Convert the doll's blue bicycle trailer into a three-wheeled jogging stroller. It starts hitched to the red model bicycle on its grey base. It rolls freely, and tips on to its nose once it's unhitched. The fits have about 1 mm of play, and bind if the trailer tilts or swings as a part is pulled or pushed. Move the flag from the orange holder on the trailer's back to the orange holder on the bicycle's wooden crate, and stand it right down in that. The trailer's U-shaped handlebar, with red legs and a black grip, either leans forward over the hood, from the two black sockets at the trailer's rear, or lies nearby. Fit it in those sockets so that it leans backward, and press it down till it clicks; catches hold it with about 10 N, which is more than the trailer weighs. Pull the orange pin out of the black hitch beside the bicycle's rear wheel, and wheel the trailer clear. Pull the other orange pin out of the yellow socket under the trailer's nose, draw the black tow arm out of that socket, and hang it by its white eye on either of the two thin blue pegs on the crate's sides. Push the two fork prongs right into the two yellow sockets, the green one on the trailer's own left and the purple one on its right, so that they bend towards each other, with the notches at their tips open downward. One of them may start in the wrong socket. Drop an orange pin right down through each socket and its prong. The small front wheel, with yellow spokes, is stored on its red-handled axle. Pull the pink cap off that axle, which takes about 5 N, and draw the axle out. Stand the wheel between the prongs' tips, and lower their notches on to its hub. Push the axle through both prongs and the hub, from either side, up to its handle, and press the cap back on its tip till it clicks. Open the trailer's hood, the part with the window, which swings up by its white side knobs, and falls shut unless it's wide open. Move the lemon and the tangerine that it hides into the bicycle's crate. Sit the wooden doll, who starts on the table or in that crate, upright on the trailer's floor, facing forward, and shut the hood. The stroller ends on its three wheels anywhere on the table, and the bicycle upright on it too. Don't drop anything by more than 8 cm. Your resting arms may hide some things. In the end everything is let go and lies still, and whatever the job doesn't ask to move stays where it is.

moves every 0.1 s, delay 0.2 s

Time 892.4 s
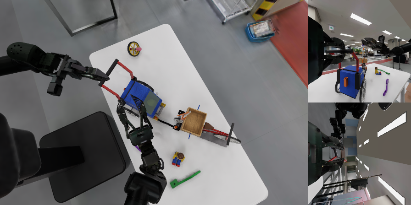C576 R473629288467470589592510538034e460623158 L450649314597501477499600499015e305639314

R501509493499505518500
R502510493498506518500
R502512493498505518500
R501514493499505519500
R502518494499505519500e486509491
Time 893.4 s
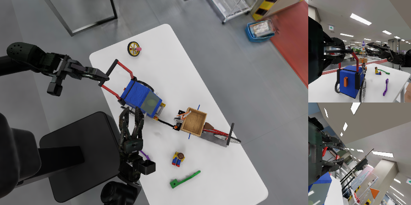C576 R477640281506465594574565519034e450627147 L450649314597501476499600499015e305639314

R501526496499503511500
R500527497499503512500
R503532496499504515500
R500527497499503511500
R500528496498503511500e488511500
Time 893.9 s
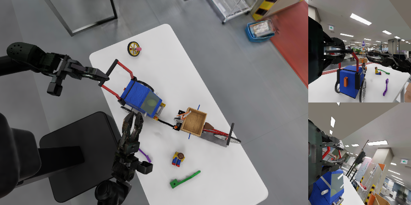C576 R479657279524472593552584512034e445632148 L450649314597501476499600499015e305639314

R503533495498504514500e486512501
R502527496499504511500
R501527497499504511500
R503532496499504515500
R501526496499503511500
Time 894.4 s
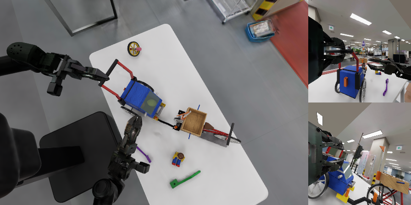C576 R480671277534481592534594507034e440637148 L450649314597501476499600499015e305639314

R502524496499503510500
R503527496499504512500
R501526496499503511500
R500515498499501506500
R501512498499502505500
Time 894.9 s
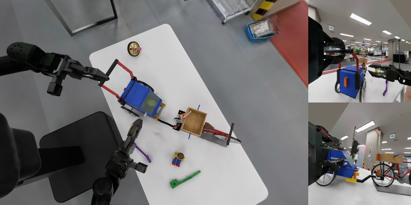C576 R481685275543491590513599504034e438639150 L450649314597501476499600499015e305639314

R502513498499502506500
R500514499500502506500
R502511499500502505500e493505501
R500509499500501504500
R501508497499501503500
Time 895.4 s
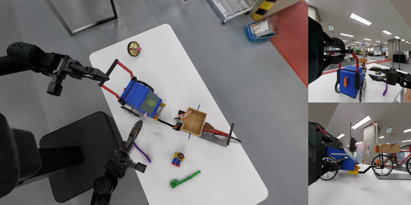C576 R482692274546497589503600502034e436641151 L450649314597501476499600499015e305639314

R501508498499501503500
R501508499500501503500
R501508499500501503500
R500504499
hold
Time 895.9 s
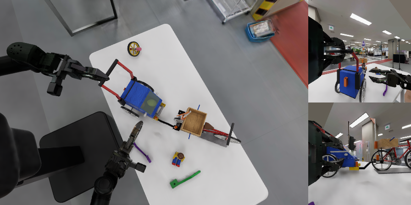C576 R482695274547500588498600501034e435642151 L450649314597501476499600499015e305639314

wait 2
L499503500500500499490
L499506500
L499509501500500499490
L499508500
L500508501
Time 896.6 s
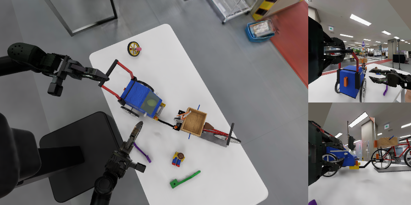C576 R482696273548500588497600501034e435642151 L450650314597500476500600500015e305639314

L501505501
L501505501
L501507501
L501507500
L500507500
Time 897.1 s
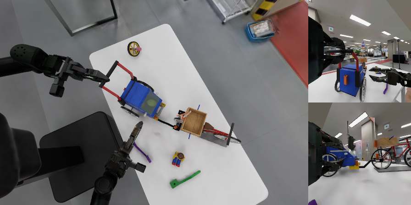C576 R482696273548500588497600501034e435642151 L450652314597499476501600500015e305639314

L500509500
L500509500500500502490
L501509501501500503490
L501509501501500503490
L500508500501500503490
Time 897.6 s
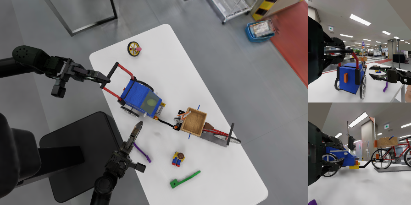C576 R482696273548500588497600502034e435642151 L450655314597500476500600500015e305640314

L500510501504500508490
L500511501507500513490
L499507501506500510490
L499507501504500506490
L500509502502499505490
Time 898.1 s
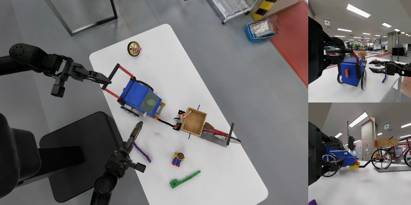C576 R482696273548500588497600502034e435642151 L450659314596513476488599507016e305639316

L500510502501499504490
L499510501
L499511501
L499512502
L500511502501500502490
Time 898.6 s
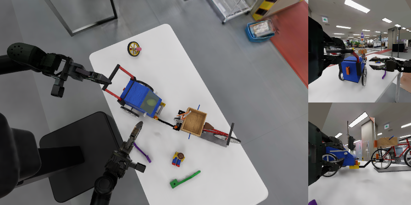C576 R482696273548500588497600502034e435642151 L450660314595519477483598510016e305638316

L500510502
L500510502
L499512502501500503490
L499513501501499503490
L499515501501499503490
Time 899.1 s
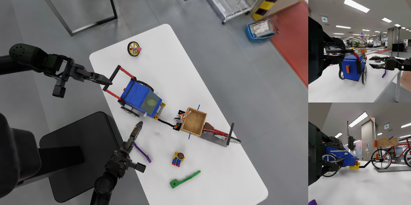C576 R482696273548500588497600502034e435642151 L450663314595519476483598510016e305638317

L499513502
L498512502501500503490
L500500500500500500490
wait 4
R505500509500500500492 L500501500500500500523
R510499517500500500492 L500501500500500500523
R512497517500500499493 L491499503500499501519
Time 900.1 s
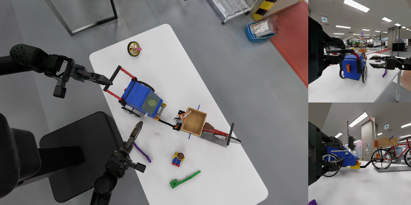C576 R482697274548501588496600501034e435642152 L451663314595519477483598511017e305638316

R510497512 L484497505500499501508
R507499508 L482496505
R506499507 L485497504
R506499506 L489498503
R505498505 L491497503
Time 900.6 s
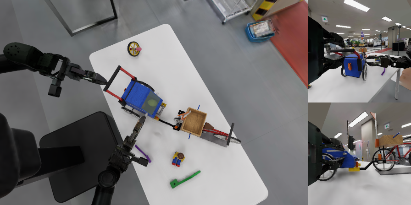C576 R486696280548500588497600501027e436644156 L445663315595520477482598511037e301635315

R503499503 L494498502
R502500501 L497498502504493503500
L499497502508487505500
L501493498508486505500
L503494498507486506500
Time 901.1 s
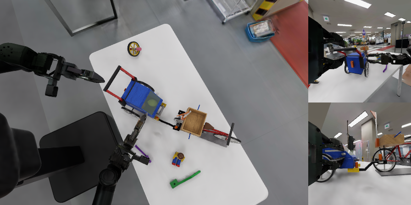C576 R487696282548500588497600501027e437645158 L442663317596525485477596515037e298633310

L504493497507486505500
L504493497507486505500
L504494496507486505500
L505492496507486504500e510510479
L505493495502492501500e505505497
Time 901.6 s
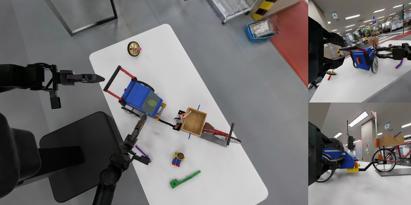C576 R487696282548500588497600501027e437645158 L442663319591537516460588524037e298637291

L505495490
L502498498
hold
hold
R503493499499499497487
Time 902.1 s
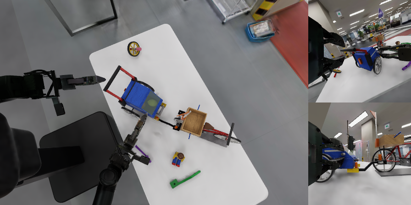C576 R487696282548500588497600501027e437645157 L443661318588539526455586523037e300639286

R506486497498499494487
R509476495496500491490
R509469495494500488500
R506459497493500485500
R503453499493500484500
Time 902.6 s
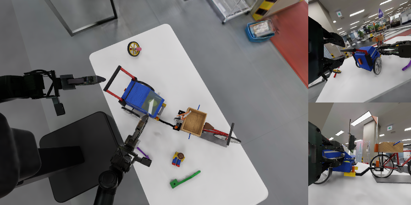C576 R490690280547501588506600496015e439642155 L443661318588538526456587523037e300639286

R496450503493499483500
R492451505493499483500
R485453508493499483500e500493491
R481456510492500483500e498496494
R476461511493500484500
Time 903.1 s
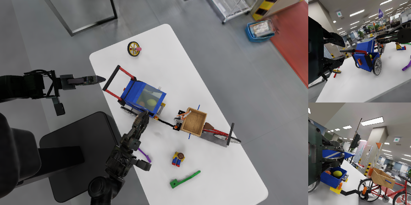C576 R489668281547500588536591480015e443635148 L443661318589538526456587523037e300639286

R472464513493499484500
R471472515493499486500
R474480514495499489500
R478486512496499492500
R488492506498499496500
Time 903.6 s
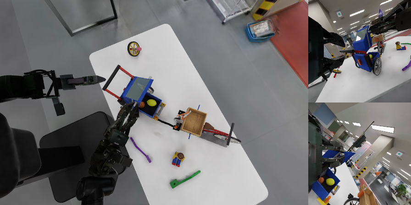C576 R477651287547500588560573468015e443634148 L443661318589538526456587523037e300639286

R489493505499499496500
R488494506498500495500
R487494507499500496500
R490495505499500496500
R494497503
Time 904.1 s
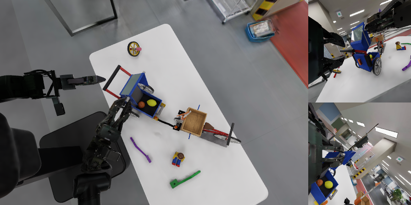C576 R471647291547500588567565464015e444636151 L443661318589538526456587523037e300639286

R494498503499499498500
R493497503
R492496503499500498500
R492496504499500497500
R493497504
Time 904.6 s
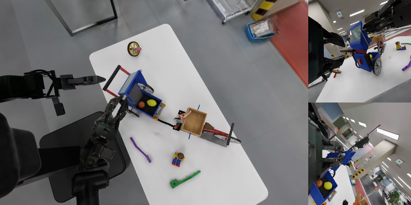C576 R468647292547500588570561463015e444637152 L443661318589538526456587523037e300639286

R496498502
R498499501
hold
hold
hold
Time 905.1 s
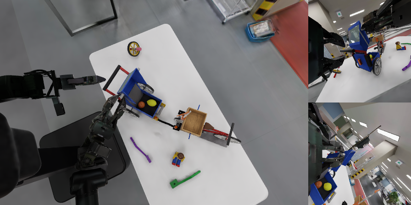C576 R466646293547500588571559462014e443638153 L443661318589538526456587523037e300639286

hold
R499499500500500499532
R500499500500500499532
R500500500500500500524
R500501500500500500509
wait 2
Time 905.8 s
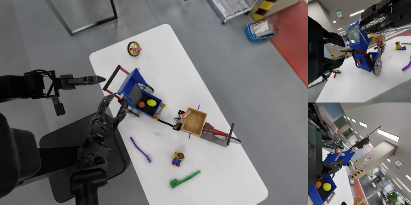C576 R465645293547499588572559462044e443637153 L443661318589538526456587523037e300639286

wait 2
R492502487499499500500
R485504474497498501500
R486505475497499501500
R487512484492495502500
R485524487486492503500
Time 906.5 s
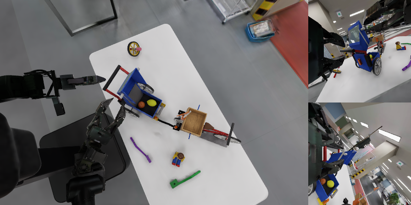C576 R463646289546501589572558462045e443635148 L443661318589538526456587523037e300639286

R488523489484491501500
R490523493484490502500
R496521496485490502500
R501520498485491501500
R506519501485491500500
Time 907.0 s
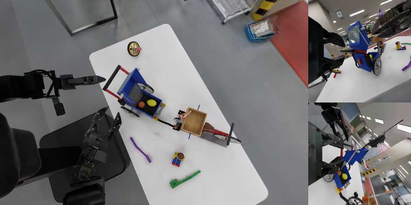C576 R455660282531527591575552459045e446623141 L443661318589538526456587523037e300639286

R509519503485490500500
R515520504485491500500
R518519506485491501500
R520520507485491501500
R523519509485491500500e521502532
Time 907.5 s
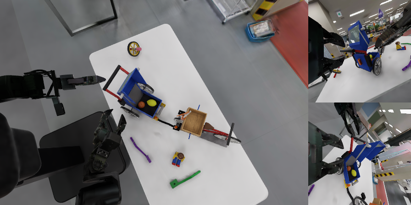C576 R456672282515552584580544459045e454617144 L443661318589538526456587523037e300639286

R526520510485491500500e522502539
R530519512486492501500
R521510509492495500500
R522509509492496500500
R521516508489494501500
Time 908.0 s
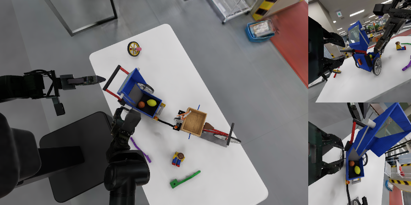C576 R466685286498575566586535463045e466617163 L443661318589538526456587523037e300639286

R526512511491495501500
R516506506495498500500
R514506504496498500500
R511508504495497501500
R514506505495498500500
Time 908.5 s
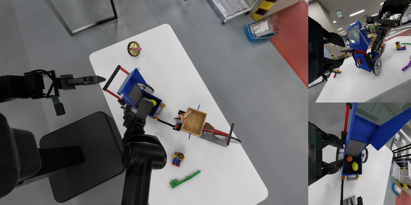C576 R474691289492583555588532465045e471614178 L443661318589538526456587523037e300639286

R511504505496498500500
R509504503497498500500
R508503503497498500500
R507503502497499500500
R507503503497499500500
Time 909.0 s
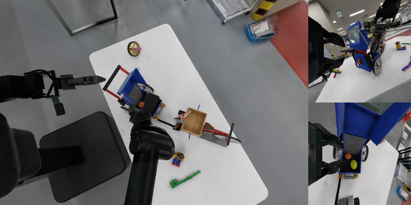C576 R479695291488587549589531467045e473612187 L443661318589538526456587523037e300639286

R507504502497499500500
R505501502
R503499501
hold
hold
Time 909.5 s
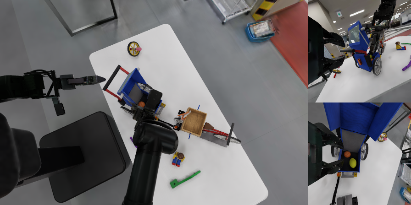C576 R481696292487589545590529467045e473611193 L443661318589538526456587523037e300639286

hold
R499508503
R498516507
R496513505
R496512504
R498512505
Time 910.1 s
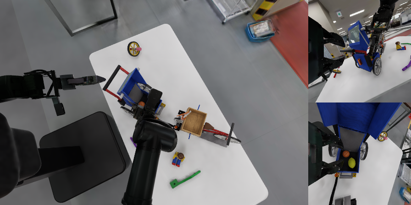C576 R482699294488589545590529467045e473612195 L443661318589538526456587523037e300639286

R495514505
R497509502
R497507502
R499507503
R497508503
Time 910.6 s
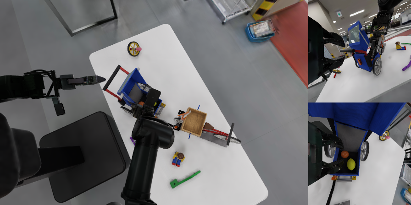C576 R480704296488589545590529467045e472614198 L443661318589538526456587523037e300639286

R498508502
R498508502
R498508503
R498505502
R498502500
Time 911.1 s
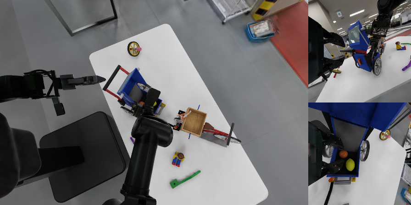C576 R480707298488589545590529467045e471615200 L443661318589538526456587523037e300639286

hold
hold
R499501500500500500460
R499501500500500500460
R500501500500500500463
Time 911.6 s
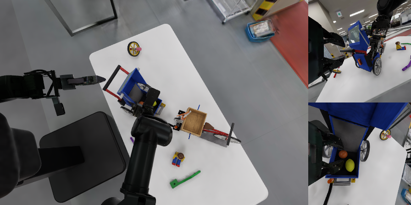C576 R479708298488589545590529467041e471616200 L443661318589538526456587523037e300639286

R500501500500500500464
R500500500500500500464
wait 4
R501486494
R503472488
R510456485501498497490
R513449483501496495490
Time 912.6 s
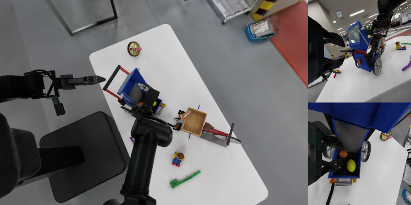C576 R479705296487589544590529467036e471614198 L443661318589538526456587523037e300639286

R517461479500493491490
R521475476500490488490
R514487479500492491490
R515488479500492491490e501493480
R518487476499490490490e500491478
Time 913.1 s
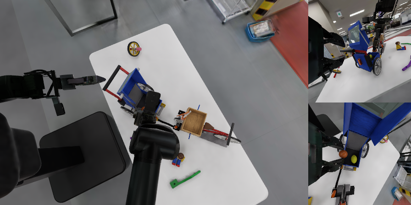C576 R486688285494590543596517477036e475605187 L443661318589538526456587523037e300639286

R516487480500492492490
R518487482500493492490
R523486480500492491490
R527484479500492491490
R516490487500496495490
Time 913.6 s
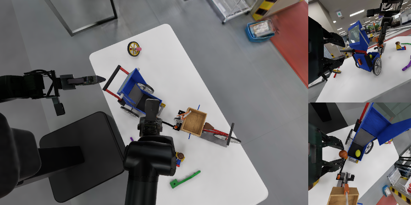C576 R495683275502591542600501492036e475600177 L443661318589538526456587523037e300639286

R518491490499497496490
R525488489499495495490
R534484486500495493490
R522490490500497495490
R521491490500497496490
